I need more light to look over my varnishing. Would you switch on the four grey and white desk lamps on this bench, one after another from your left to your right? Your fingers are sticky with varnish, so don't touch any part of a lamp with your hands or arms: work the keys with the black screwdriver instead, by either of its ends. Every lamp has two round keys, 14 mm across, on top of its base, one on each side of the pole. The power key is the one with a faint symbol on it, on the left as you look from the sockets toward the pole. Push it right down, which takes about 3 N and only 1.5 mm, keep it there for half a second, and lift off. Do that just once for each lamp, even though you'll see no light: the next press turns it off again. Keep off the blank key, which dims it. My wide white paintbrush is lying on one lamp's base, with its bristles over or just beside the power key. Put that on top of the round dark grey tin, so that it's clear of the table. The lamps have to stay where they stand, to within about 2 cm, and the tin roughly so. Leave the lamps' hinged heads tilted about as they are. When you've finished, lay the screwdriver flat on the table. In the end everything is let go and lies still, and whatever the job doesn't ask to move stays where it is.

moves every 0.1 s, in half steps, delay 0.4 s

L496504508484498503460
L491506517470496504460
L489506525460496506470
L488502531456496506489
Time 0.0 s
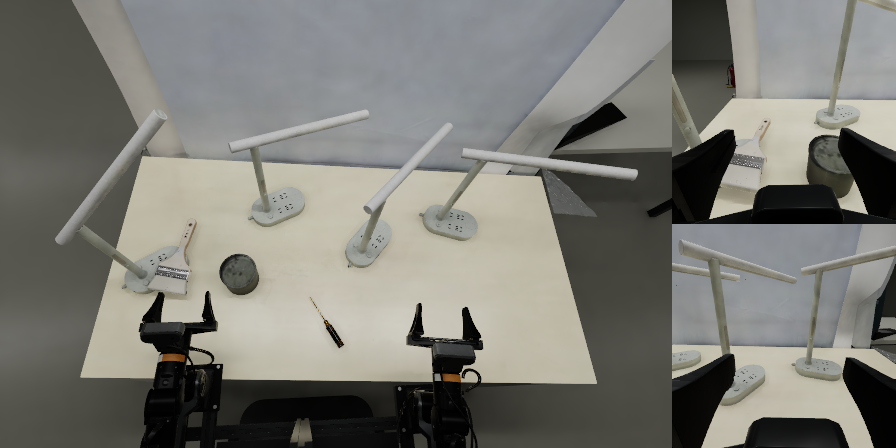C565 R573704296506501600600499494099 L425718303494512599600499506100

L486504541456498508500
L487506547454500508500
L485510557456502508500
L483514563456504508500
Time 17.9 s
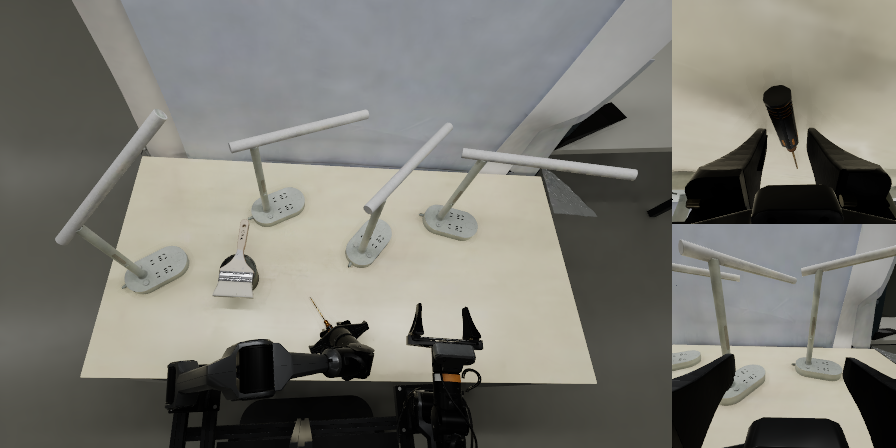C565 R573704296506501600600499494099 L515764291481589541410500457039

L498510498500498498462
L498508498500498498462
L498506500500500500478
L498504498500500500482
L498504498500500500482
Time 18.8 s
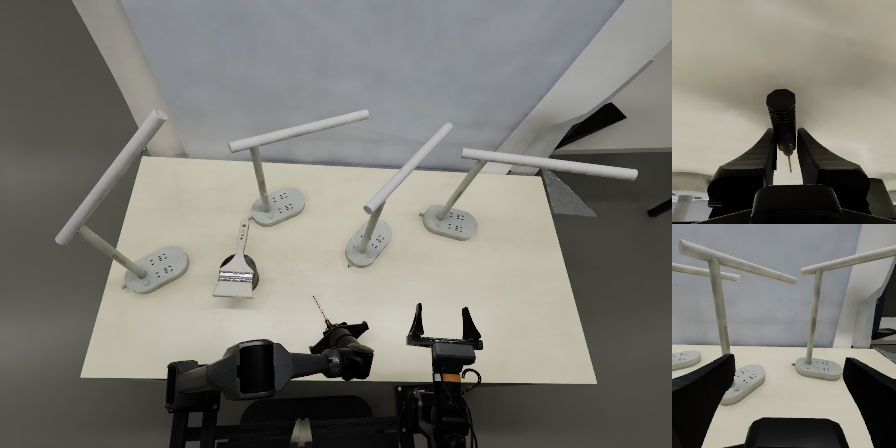C565 R573704296506501600600499494099 L515765291481589541410501457020

L522442467499504488490
L531432452499508484490
L535428446497508482490
L526444465497504486490
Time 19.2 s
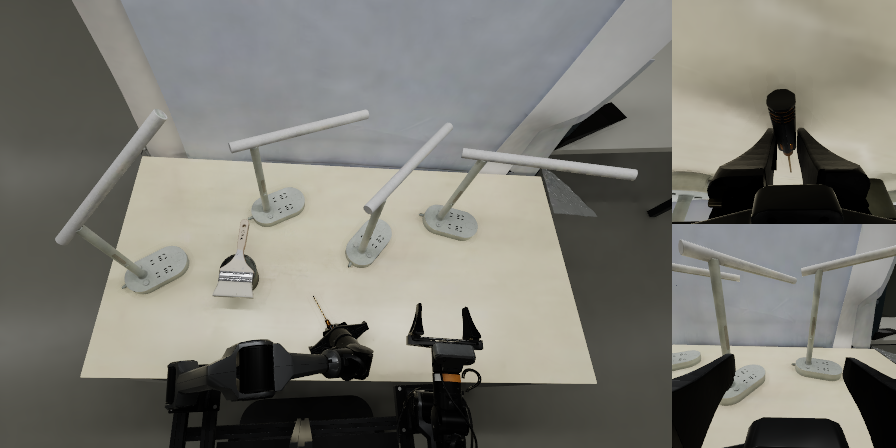C565 R573704296506501600600499494099 L515764291482589542410502457020

L515460481499500490490
L508474494
L504478498
L504478500
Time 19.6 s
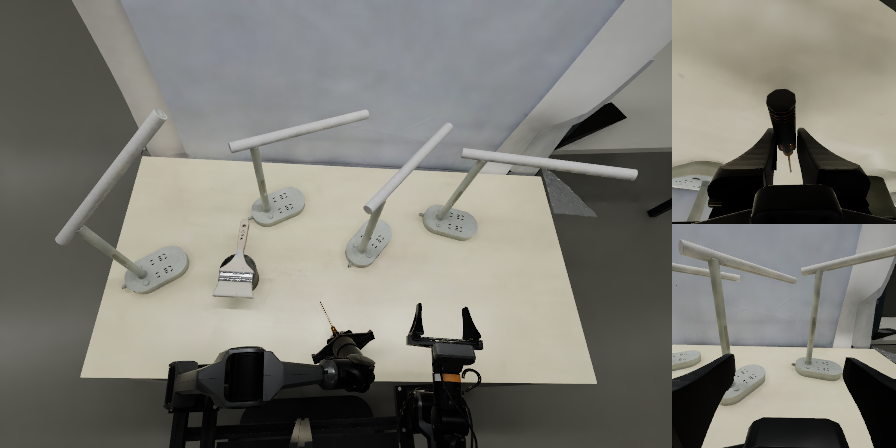C565 R573704296506501600600499494099 L519757284490590542408508461020

L504478500
L504480500
L504486500
L502494500
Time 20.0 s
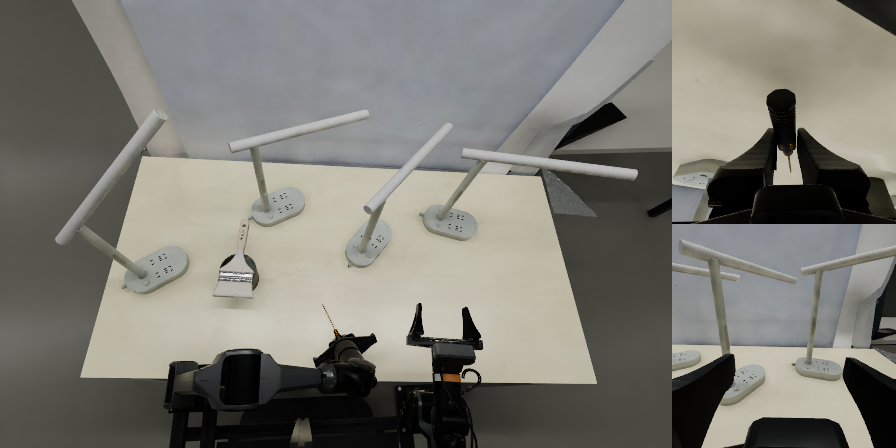C565 R573704296506501600600499494099 L520756283492591542408509462020

hold
hold
hold
L485468525497490490490
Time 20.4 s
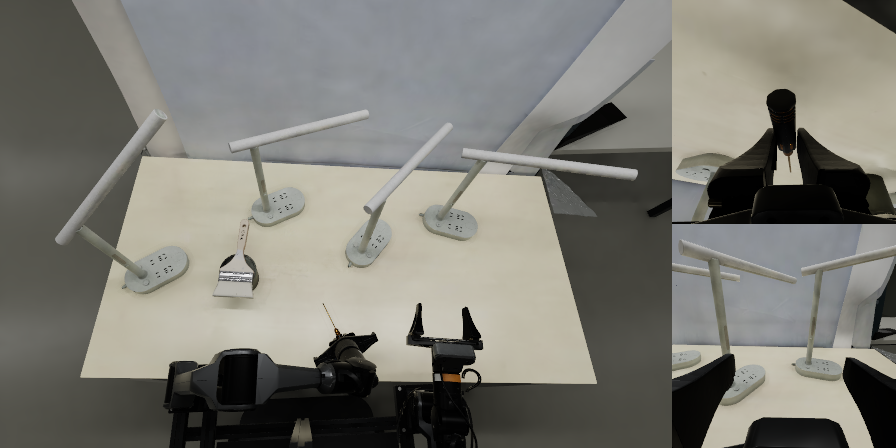C565 R573704296506501600600499494099 L520753283493590542408511461020

L469436550497480480490
L450424569496470472490
L436428580496464472490
L430442574496462472490
L430448570496462472490
L431458560499466474490
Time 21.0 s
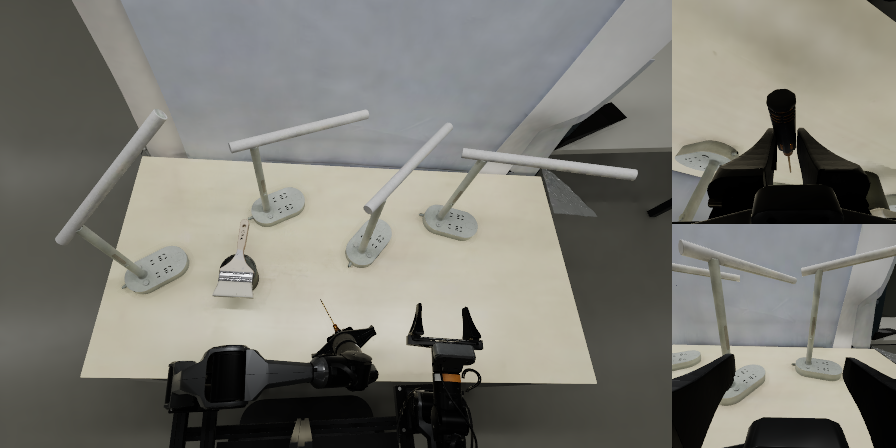C565 R573704296506501600600499494099 L518746287497591541412517455020

L435464552499470476490
L448474539499476480490
L446476535501476480490
L442476535501472478490
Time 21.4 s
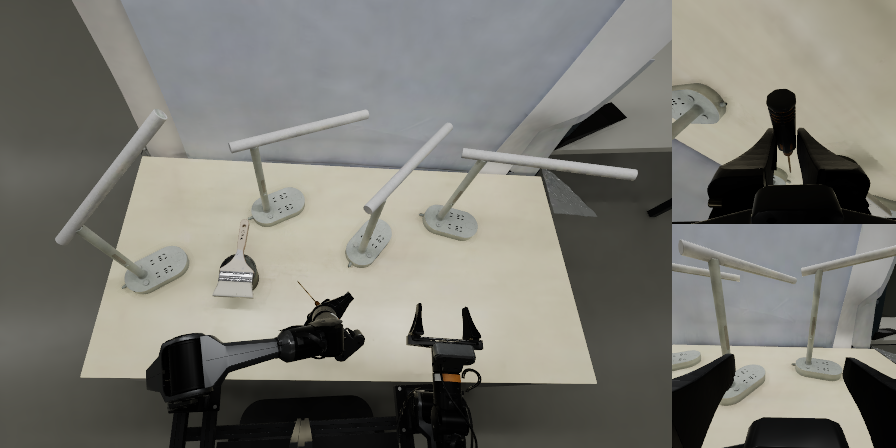C565 R573704296506501600600499494099 L506734299502592539428529437020

L448480531501476482490
L443480529501474480490
L437480527503472478490
L447486523503476480490
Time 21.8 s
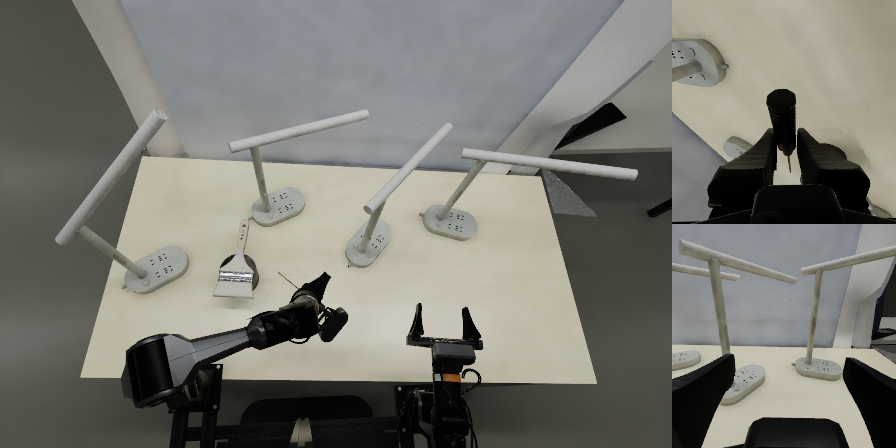C565 R573704296506501600600499494099 L496728306506591540443536426020

L443486521503476480490
L437486521503472478490
L449490517503478482490
L445490513505476480490
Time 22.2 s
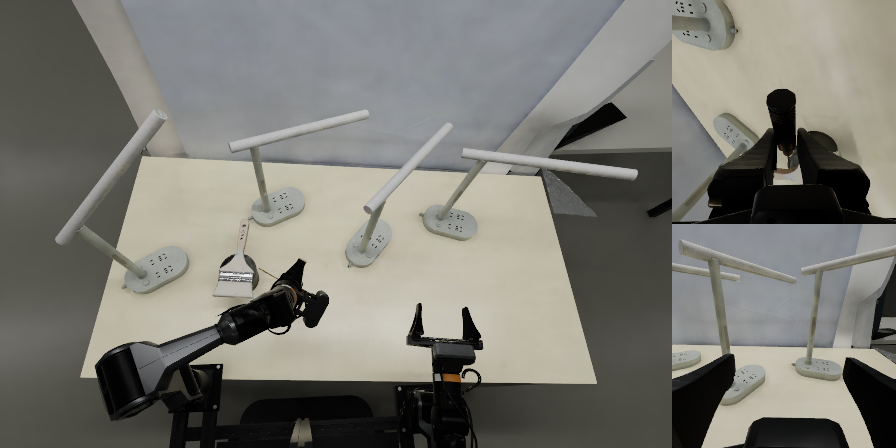C565 R573704296506501600600499494099 L485723311509590543460543419020

L437490511507472476490
L451494511505476480490
L446494509507474480490
L436496505509472477490
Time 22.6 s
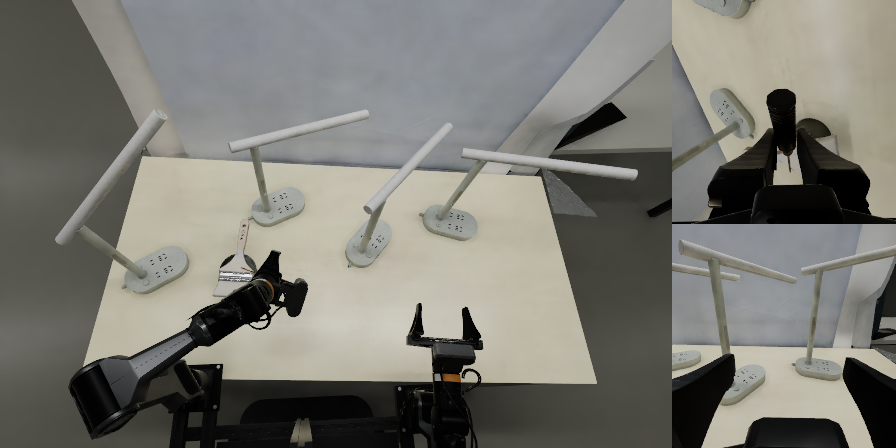C565 R573704296506501600600499494099 L475720314512588546476547415020

L426498502511466473490
L424500500512464471490
L430504500514464471490
L434506500516464471490
